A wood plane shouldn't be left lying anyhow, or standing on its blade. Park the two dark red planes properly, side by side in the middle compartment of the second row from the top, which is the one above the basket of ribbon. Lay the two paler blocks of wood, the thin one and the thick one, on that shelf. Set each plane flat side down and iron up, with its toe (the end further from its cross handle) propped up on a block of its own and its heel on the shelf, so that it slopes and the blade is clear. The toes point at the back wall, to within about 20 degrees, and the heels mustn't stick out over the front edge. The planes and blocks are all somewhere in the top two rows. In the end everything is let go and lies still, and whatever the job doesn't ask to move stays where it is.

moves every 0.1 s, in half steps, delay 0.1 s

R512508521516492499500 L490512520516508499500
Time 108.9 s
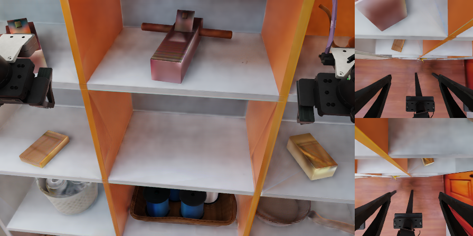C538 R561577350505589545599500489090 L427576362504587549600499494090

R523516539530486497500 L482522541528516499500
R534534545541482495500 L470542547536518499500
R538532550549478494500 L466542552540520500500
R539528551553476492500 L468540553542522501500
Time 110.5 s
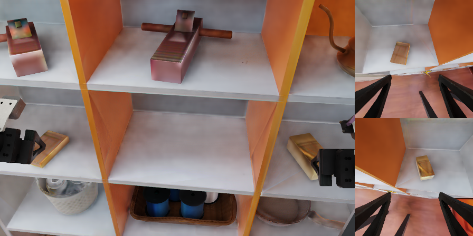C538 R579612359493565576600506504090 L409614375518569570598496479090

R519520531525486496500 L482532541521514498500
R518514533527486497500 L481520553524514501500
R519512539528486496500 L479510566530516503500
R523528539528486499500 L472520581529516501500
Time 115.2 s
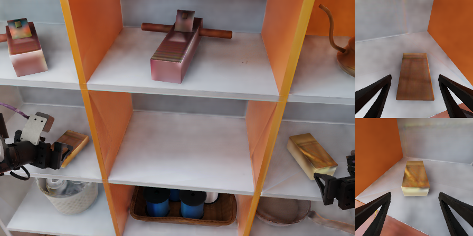C538 R593639377478533592597503523090 L412639402532549581593499463090

L507522498
L507512498
L508506496
L508506496
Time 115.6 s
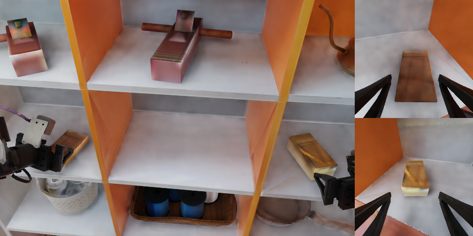C538 R593639377478533592597503523090 L412642403532549581593499463090

L508508496
L509508494
L506508495
L504506495
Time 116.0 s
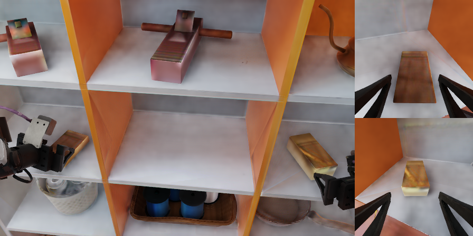C538 R593639377478533592597503523090 L413642402533549581593499463090

hold
hold
hold
hold
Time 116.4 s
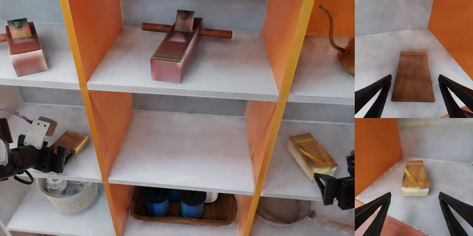C538 R593639377478533592597503523090 L413643402532550581593498464090

hold
R501506523501502498500 L500512503502504501500
R500510547501504498500 L498526506506504502500
R495516564 L500534503503504500500
R486516569 L502534501
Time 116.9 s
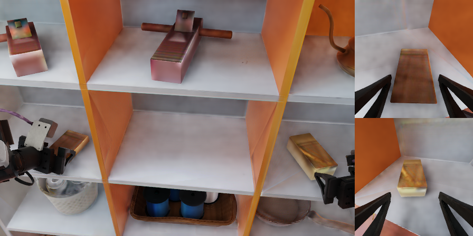C538 R594641380479534592598503521090 L413645402532550581593498464090

R483514567 L502514501
R488514563
R490510550503502500500
R489504539
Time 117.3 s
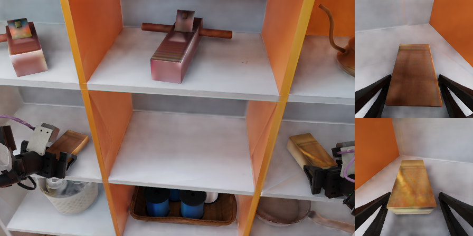C538 R592645390479535591598503522090 L413648403532550581593498464090

R492498524
R494496515 L504502498
R496494509 L502502497498504499460
R494496508 L501500498498502499460
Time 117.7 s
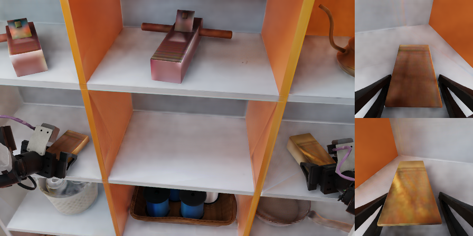C538 R591646393480535592598503521090 L413648403533549581593498463083

R492494507 L501500498498502499460
R492494507 L501500498498502499460
R492496507 L501500498498500499460
R495498504502498501460
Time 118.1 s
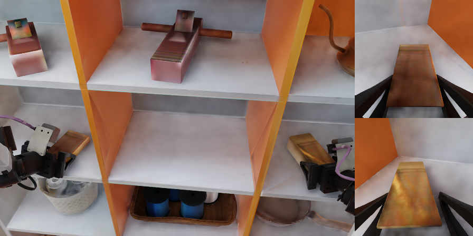C538 R591645393480534592598502520090 L413648403533549581593499462076

R497500500500498500460
R500500500500498500460
R500500500500498500460
R500500500500498500460
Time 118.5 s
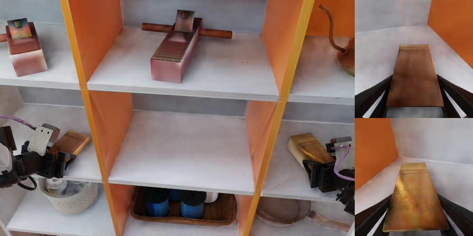C538 R590645394479533592598502521066 L413648402534549581593499462076

R500500500500498500460
L500488497
L501476496496500499490
L501476496
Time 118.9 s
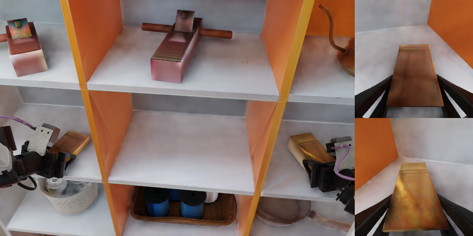C538 R591645394479533592598502521066 L414648402534549580593498462076

R499488494 L500466500
R498476489499498502490 L494456508505500504490
R497470490 L494458511506500505490
R494466491 L493460512509500504490
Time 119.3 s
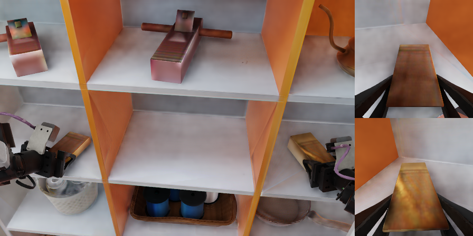C538 R590645394479534592598503521066 L414647400535553578592494462076

R495462494 L493462517512500507490
R496458495 L491464518512500507490
R498460496 L491464518512500507490
R497462498505498496490 L490464517512500507490
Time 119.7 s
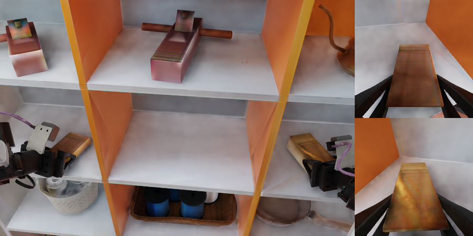C538 R590644393478536591598505522066 L415647400535553577592493462076

R498462499508498496490 L490464517514500508490
R498462499508498496490 L491470518512500507490
R498462499508498496490 L495480514511500506490
R498462499508498496490 L496488509508500503490
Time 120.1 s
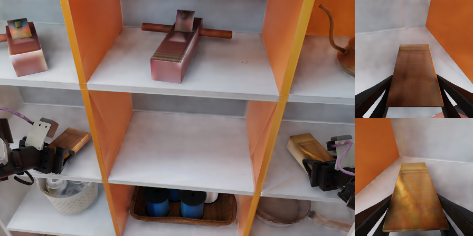C538 R590644393478536590597506522066 L414643401535551579592496462076

R500464500508498496490 L496494505
R503466502509498494490
R504472505509498494490
R502484504506498495490
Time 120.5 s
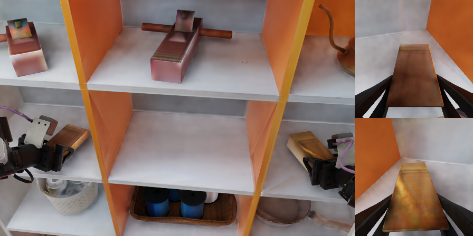C538 R589641393478536591597505522066 L414642402534549580593498462076

R502492504
R503496502 L501504498
R503496502 L501504498
R503496502 L501504498
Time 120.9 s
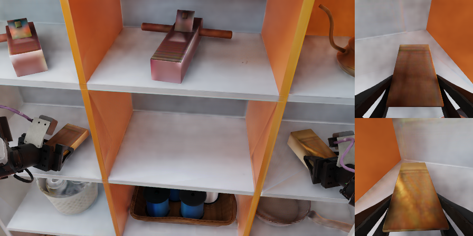C538 R589640393477535591597504523066 L413642403534549580593498462076

L501504498
L501504498
L501504498
L501504498
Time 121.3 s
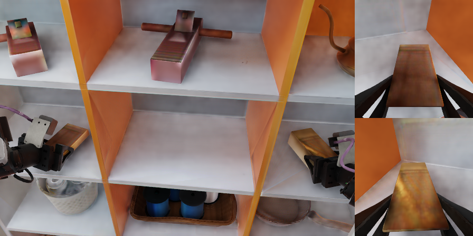C538 R590640393477534591597503523066 L413642403534549580593498462076

L501504498
L501504498
L501504498
L501504498
L501504498
L500504497
L500504497
R494498491495512504490 L507506468488494499490
R490494480490522507490 L513508438477488498490
R488494476487524508490 L514506431474486498490
R487488473487528508490 L512494427474482501490
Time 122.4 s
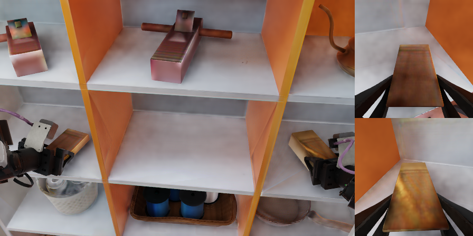C538 R589639390481536591598504519066 L415643398533553578593496464076

R482488474487530508490 L511492424476480502490
R472494464483534510490 L517498406472480501490
R479498472486528509490 L517502423476484499490
R484498471486530509490 L515506422474484501490
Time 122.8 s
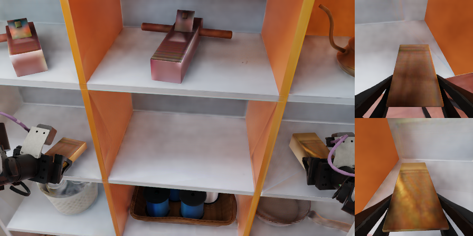C538 R585636386491540591600507507066 L417640386526560576596495471076

R486500465483534510490 L516510417472482501490
R476504452482538511490 L521512401469480502490
R478506459483532510490 L517512416474482501490
R481508459483534510490 L517516413474480501490
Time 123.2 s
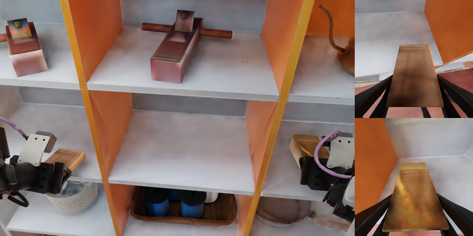C538 R582633381500544590600509496066 L419638377521565573597495477076

R484512454483538510490 L518522409472480501490
R477514441480542510490 L524522396469478502490
R484514454483534510490 L516520420474482501490
R485514447483540510490 L525520422476482502490
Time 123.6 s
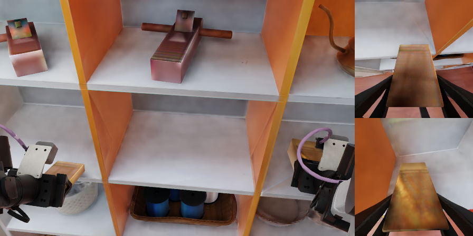C538 R576631374510549587598511482066 L423637364514571569599496484076

R482514437481546509490 L535524419476480502490
R479520435482542507490 L536522424479482502490
R480516433485544507490 L542512449484484501490
R487516433486548505490 L549506471488486499490
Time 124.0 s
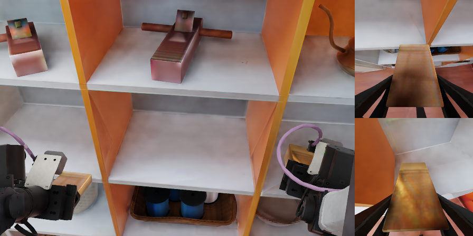C538 R570629368519553583595513470066 L430636356511573567599497487076

R487518433486546505490 L556502482491488498490
R493516442488540503490 L556496492497488498490
R506518452489538502490 L552494501500486497490
R508522456489534502490 L558490508504488498490
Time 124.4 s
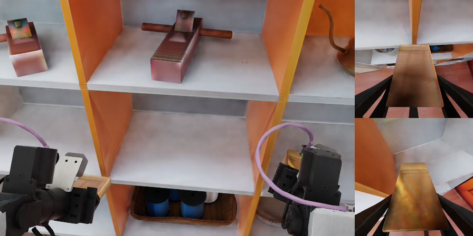C538 R565628362527554579590514460066 L442635354515574565598495483076

R512524464490528500490 L534486515506486499490
R510520466490526500490 L535474530512486497490
R509514467491526498490 L542466544518486496490
R503508465492526497490 L566462549521492495490
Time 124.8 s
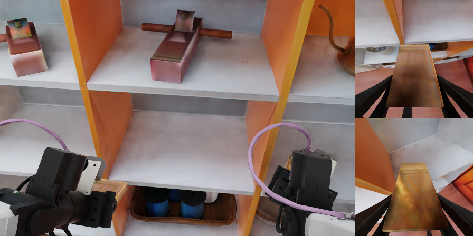C538 R564629358533557575586515451066 L453637352517575563598493481076

R507508470495524496490 L552464544521492495490
R510508470495524496490 L542464561524486495490
R513510469495526496490 L537466577525484496490
R508508469494524495490 L546468589526486499490
